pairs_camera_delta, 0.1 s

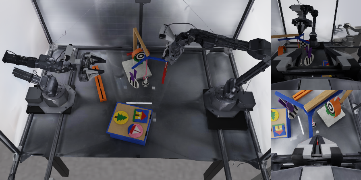R 139 -167 1225, -50 35 79, 28 -80 53, 0. L -153 -112 1144, 100 0 -7, -4 81 -59, 57. Camera 1206, 0 -57 -82

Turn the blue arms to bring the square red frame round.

R: position x=-9 y=+22 z=-23 rotation rx=-0.5 ry=-3.4 rz=-3.0 | L: position x=+0 y=+0 z=+0
